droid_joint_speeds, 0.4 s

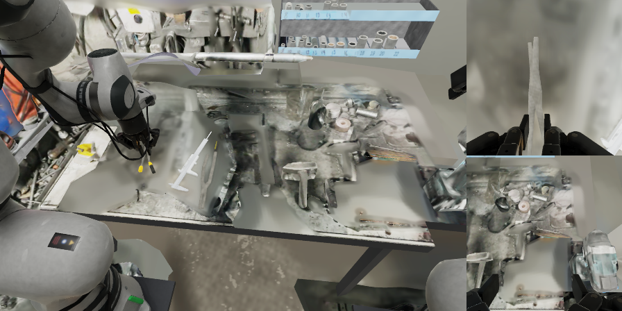R joints -1 -63 -8 -162 -5 128 -5, 355 -376 391, 48 1 -88, 0 -100 -1, 89. L joints 1 10 7 -146 -4 156 -3, 448 401 58, 0 0 -100, 24 -97 0, 21. Camera -103 2 704, 65 12 -75, 13 -99 -4

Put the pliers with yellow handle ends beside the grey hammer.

[0.00, 0.00, 0.00, 0.00, 0.00, 0.00, 0.00, 0.00, -0.01, 0.01, 0.00, -0.01, 0.00, 0.01, -0.01, 1.00]
